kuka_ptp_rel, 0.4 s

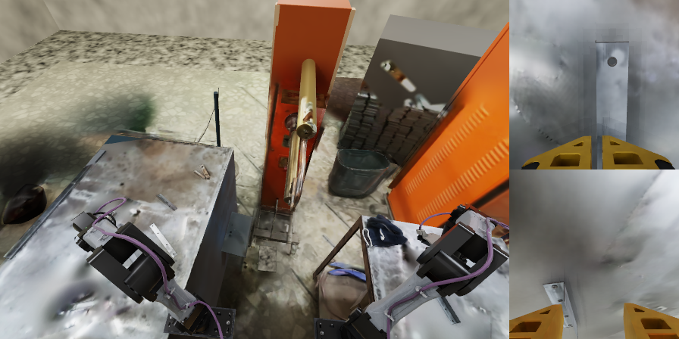R joints -48 121 94 -70 22 -61, 206 -549 58, -35 -17 -92, 26 -96 8, 33. L joints 62 99 63 -41 4 11, 171 533 47, 16 17 -97, 78 -63 2, 2. Camera -94 67 852, 65 4 -76, 9 -100 2

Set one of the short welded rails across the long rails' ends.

R: PTP_REL {A1 0.08, A2 -0.09, A3 -0.20, A4 0.07, A5 0.30, A6 0.01}
R: GRIP(32.2)
L: GRIP(0.0)
